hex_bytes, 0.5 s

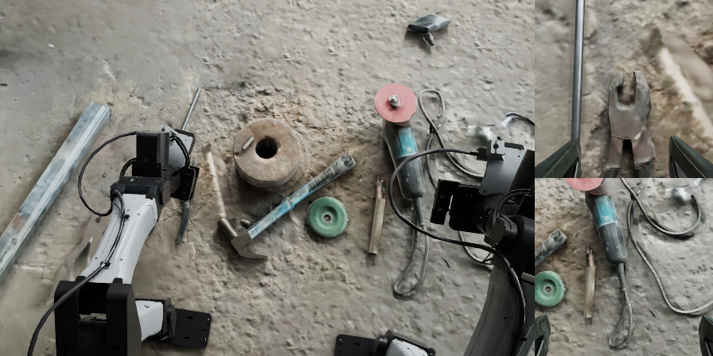R 321 747 180, 7 88 46, 99 0 -14, 98. L -188 995 294, 10 90 42, 97 1 -26, 60. Camera 1049, 0 96 27, 100 0 0

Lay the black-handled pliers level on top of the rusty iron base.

8008008008008008000007CD80B86680080080066C
